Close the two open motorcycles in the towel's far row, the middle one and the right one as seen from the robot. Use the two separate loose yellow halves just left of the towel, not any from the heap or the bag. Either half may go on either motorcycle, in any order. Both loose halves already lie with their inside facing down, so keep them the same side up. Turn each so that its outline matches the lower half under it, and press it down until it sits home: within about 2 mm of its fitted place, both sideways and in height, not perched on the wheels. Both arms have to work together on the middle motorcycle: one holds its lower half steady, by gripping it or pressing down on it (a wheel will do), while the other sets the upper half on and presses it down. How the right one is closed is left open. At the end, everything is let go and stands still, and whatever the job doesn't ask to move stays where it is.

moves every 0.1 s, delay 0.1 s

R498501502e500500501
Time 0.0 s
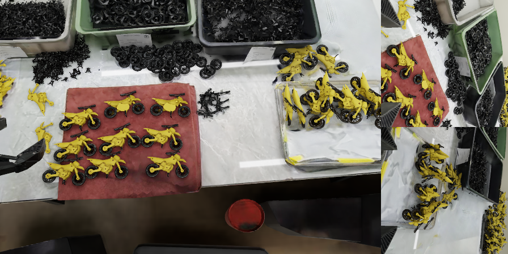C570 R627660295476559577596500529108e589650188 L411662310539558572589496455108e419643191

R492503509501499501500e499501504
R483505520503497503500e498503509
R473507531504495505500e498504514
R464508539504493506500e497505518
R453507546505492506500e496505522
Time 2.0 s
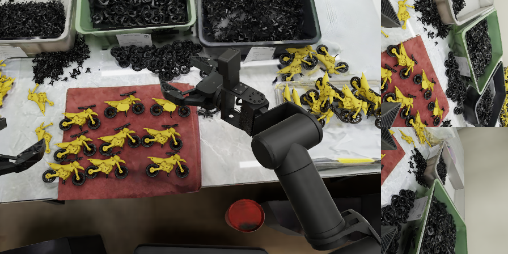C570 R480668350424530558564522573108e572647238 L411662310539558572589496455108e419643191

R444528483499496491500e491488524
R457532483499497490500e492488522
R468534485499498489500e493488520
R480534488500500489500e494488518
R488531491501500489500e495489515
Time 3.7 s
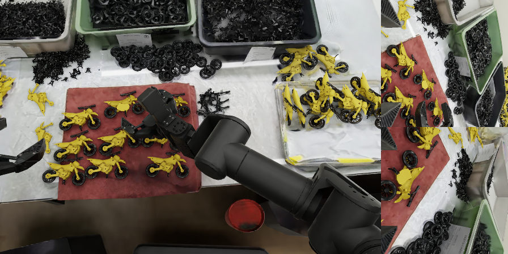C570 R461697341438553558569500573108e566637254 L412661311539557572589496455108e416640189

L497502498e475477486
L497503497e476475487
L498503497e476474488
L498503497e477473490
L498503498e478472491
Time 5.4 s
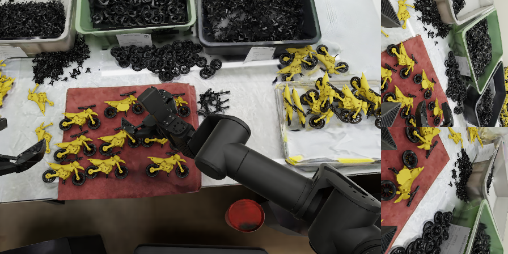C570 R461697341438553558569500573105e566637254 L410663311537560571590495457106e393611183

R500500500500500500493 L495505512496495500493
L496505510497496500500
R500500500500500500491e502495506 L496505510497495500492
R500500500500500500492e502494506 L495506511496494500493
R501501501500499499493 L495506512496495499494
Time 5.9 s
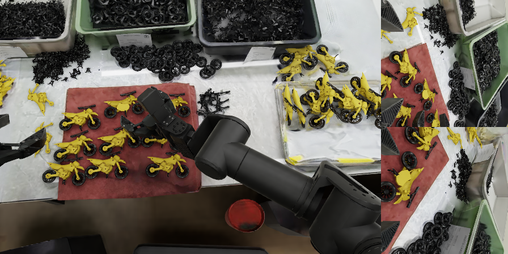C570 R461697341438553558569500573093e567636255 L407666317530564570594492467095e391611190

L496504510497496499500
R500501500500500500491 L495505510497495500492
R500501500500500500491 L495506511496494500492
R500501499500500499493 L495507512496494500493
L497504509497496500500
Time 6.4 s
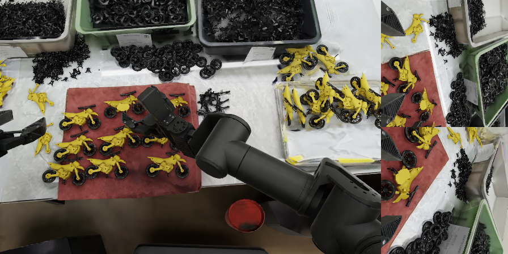C570 R461697341438553558569500573083e567635256 L404669321523569569597490477087e389612197

R499501499500500500491 L497505509497496500492
R500501500500500500491e502495505 L495506511496495500492
R500501500500500500493e502494506 L495507512495494500494
L496504509497496500500
R501501501500500500491 L497504509497496500492
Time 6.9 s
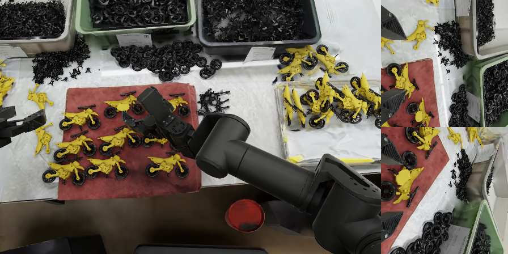C570 R461697341438553558569500573073e567634257 L402673326517574565598488487079e387612205

R501501500500500500491 L495507509496494500492
R500501499500500500493 L495507512496494499494
L497505508497496499500
R500501499500499500491 L497504508497496500492
R500501499499499500491 L496507509496494500492
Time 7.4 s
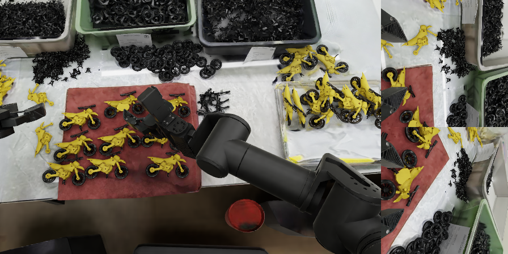C570 R461697341438553558569500573064e568634257 L399676329512577562599487497071e387613212

R500501500500500500494 L495507512495493500494
L497504508497496500500
Re501495505 L497503509498497500492
Re501495506 L495507509496494500492
L495508511495493500493
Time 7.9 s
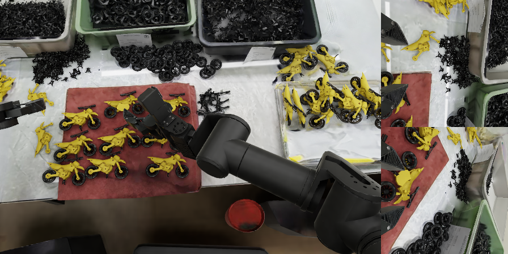C570 R461697341438552558569500573058e568634258 L397680333506582557599487508060e388613220

L496507512495493499490
L496508511495493499491
L497507511496494500494
L498507511495493499495
L497508511495493499500
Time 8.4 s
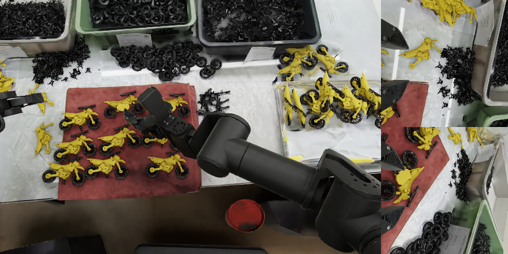C570 R461697341438553558569500573058e568633259 L393685338499588548596488524050e392617232

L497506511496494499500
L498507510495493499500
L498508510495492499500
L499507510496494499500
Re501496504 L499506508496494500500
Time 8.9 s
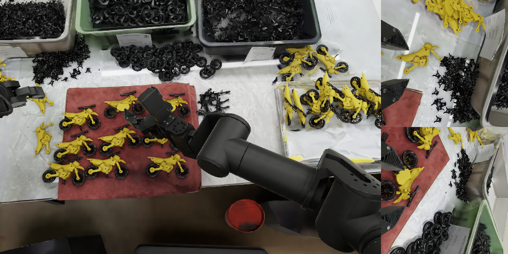C570 R461697341438553558569500573058e568633259 L391689342494592540592490537049e397619242

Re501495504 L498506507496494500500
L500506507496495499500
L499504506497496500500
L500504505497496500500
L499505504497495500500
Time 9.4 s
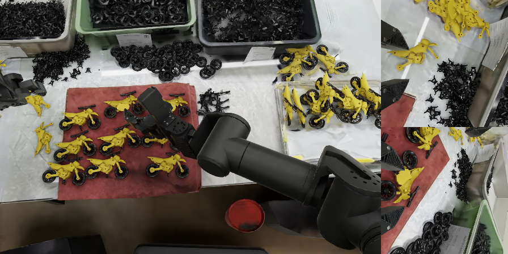C570 R461697341438553558569500573058e568632260 L390692344491594533589493545049e401619249

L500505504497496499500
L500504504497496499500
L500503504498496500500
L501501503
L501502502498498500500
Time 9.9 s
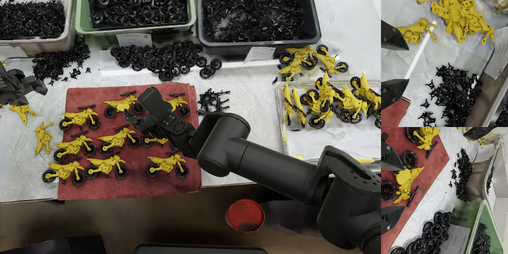C570 R461697341438553558569500573058e568632260 L389694346489595529586494551049e405619254

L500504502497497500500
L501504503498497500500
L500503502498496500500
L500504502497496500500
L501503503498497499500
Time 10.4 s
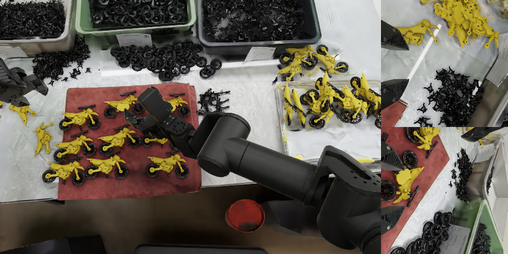C570 R461697341438553558569500573058e568632260 L389697346488596523582497557049e408618258

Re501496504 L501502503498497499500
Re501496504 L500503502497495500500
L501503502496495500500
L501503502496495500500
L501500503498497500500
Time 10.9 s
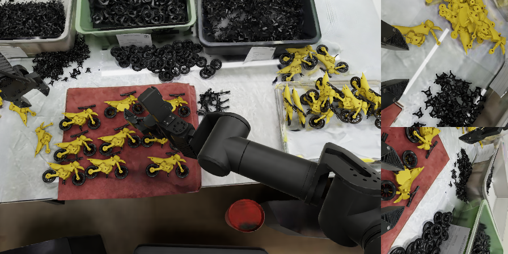C570 R461697341438553558569500573058e568631261 L388699346486598516577500564049e411615263

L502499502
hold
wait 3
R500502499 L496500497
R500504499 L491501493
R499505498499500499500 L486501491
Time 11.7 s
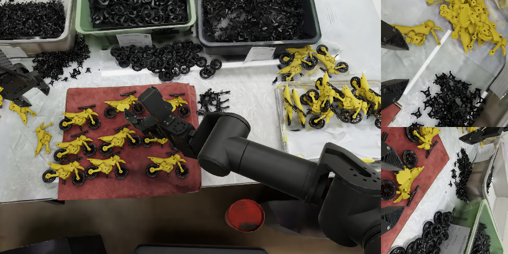C570 R462698341439553559569500572058e568631261 L386699345486598516576500565049e411614264

R498505496 L487500491
R497504497 L488500492
R499505498 L488500492
R498505497 L488500492
R498504497 L488500492500499500500
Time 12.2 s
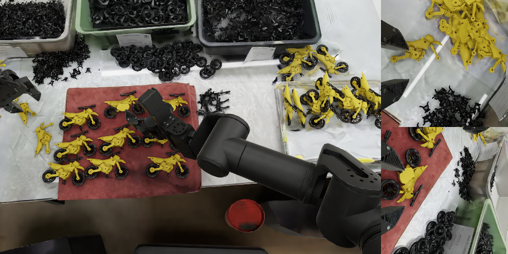C570 R462700341439553558569500572058e567631260 L381699341486598516576500565049e408615261

R498503498 L490500492
R498503498 L491500493
R498503498 L492500494
R497503497 L493500496
R497502498 L496503498
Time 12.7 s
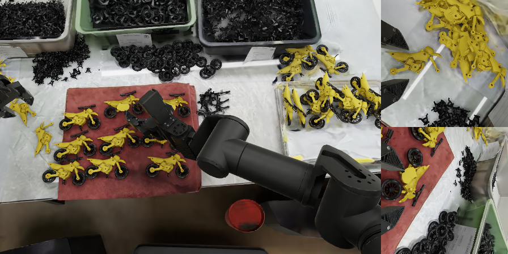C570 R462701341439554558569500572058e567632260 L377699338487598516576500565049e406615259

R498503497 L498505498
R498503498 L499506499
R498503498 L499506500
R498502498 L500506500
R498502497 L501503501
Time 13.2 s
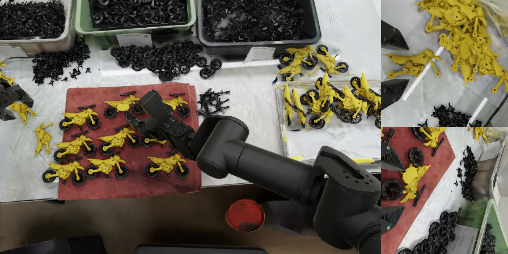C570 R462702341439554558569500572058e566632260 L377702338486598516576500565049e406615259

R498502497 L501504500
R498502498 L500505500
R497502498 L500506500
R497502498 L500504501
R497502497 L501504501
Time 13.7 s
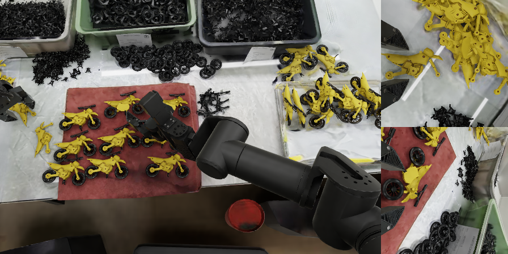C570 R462703341439554558569500572058e566632260 L377704338486598516576500565049e407615260

R498502497 L500504500
R498501497 L500504500
R498501498 L500504500
R498500498 L501502501
R498500498500499500470 L500501501500500500473
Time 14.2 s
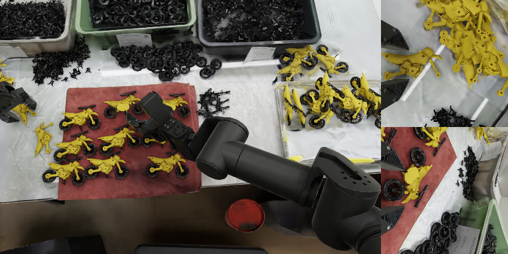C570 R462703341439554558569500572058e566632260 L377706338486598516576500565049e407615260

R498500498500499500470 L500500501500500500473
R498500498500499500479 L500499501500500500480
R499500499500499500493 L501500501500500500486
R499500499500499500492 L501500501500500500486
R499500500500500500492 L500500501500500500486
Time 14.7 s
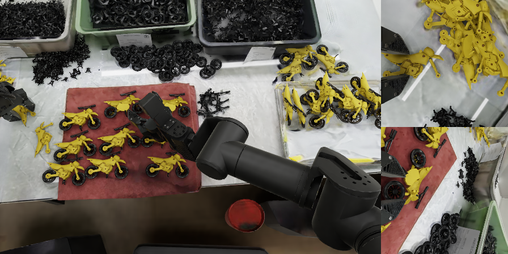C570 R461703340438554558568500573037e566632260 L377706338486598515576500565036e407614260

hold
hold
hold
hold
L501484500
L500469500
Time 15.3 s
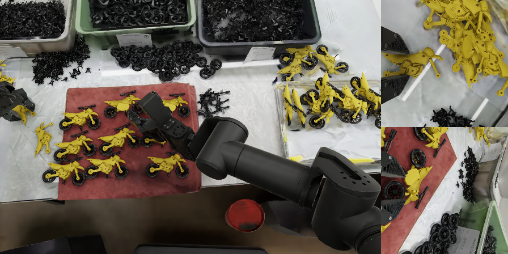C570 R461703341439554558568500573037e565632260 L378704338486598515576501565036e407614260

L500474501501508500490
L504486500501516500490
L508491499500519500490
L510492500500519501490
L512494500500519501490
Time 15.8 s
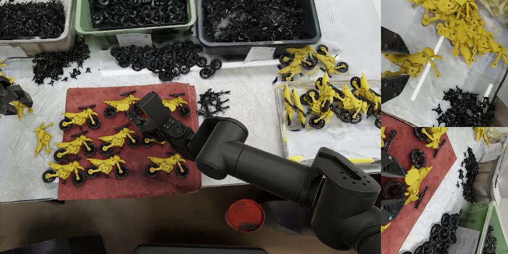C570 R461703340439554558569500573037e565632260 L381696338492598519590499544036e403611258

L513495499500519501490
L512496499500519501490
L512497499500519501490e490487497
L512497498499519502490e490485497
L510498497499519502490
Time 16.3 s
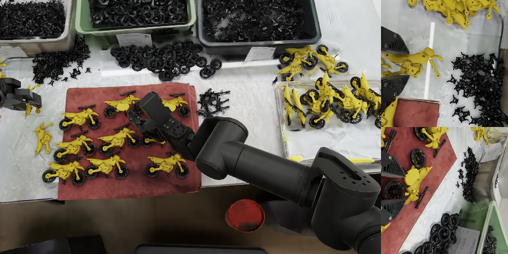C570 R461703340439554558569500573037e565632260 L390694338500598521600499507036e399607257

L512498499500519501490
L512498499500519501490
L513498499500519501490
L514499498500519501490
L514499498500519501490
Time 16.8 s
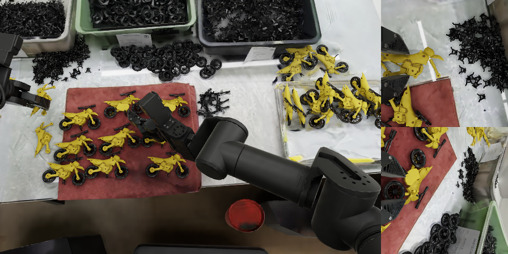C570 R461703340439554558569500573037e565632260 L398694338507598520596499472036e397602255

L514499498500519501490
L513499499500519501490
L513500498500519501490
L513500498500519500490
L514500498500519500490
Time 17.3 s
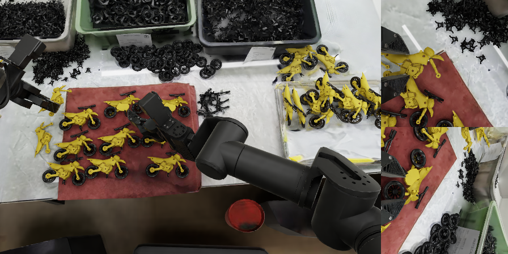C570 R461703340439554558569500573036e565632260 L406694338513598517580499441036e395600254

L513500499500519501490
L514501499500519501490
L513501498500518500490
L513501498499518500490
L513501499500518500490
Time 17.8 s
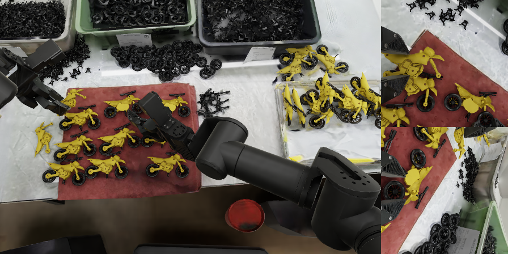C570 R461703340439554558569500573036e565632260 L413694338518598511555500417036e395599254

L514501500500517500490
L507501499500511500490
L506501500500509500490
L506501500500510501490
L507501500500510500490
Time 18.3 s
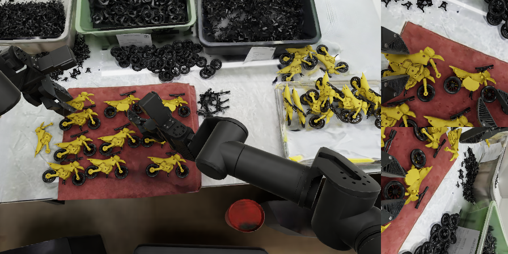C570 R461703340439554558569500573036e565632260 L418694338519598507535500406036e395599255

L506500500500508500490
L503501500500507500490
L505501500500508500490
L504501500500509500490
L505501501500509500490
